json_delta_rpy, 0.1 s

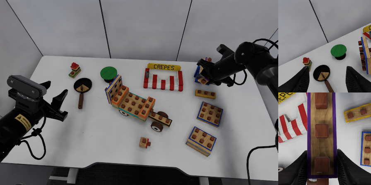R 452 -233 184, 35 23 -91, -37 -86 -36, 31. L 276 250 306, 92 -12 -38, -26 -91 -32, 46. Camera 20 -8 695, 56 4 -83, 7 -100 0

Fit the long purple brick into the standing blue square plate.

{"right": {"position": {"x": -6.5, "y": 11.4, "z": 6.9}, "rotation": {"roll": 2.0, "pitch": 0.6, "yaw": 0.3}, "grip": 0.00}, "left": {"position": {"x": 0.2, "y": -8.5, "z": -1.0}, "rotation": {"roll": 0.8, "pitch": -0.9, "yaw": -2.4}, "grip": 0.48}}
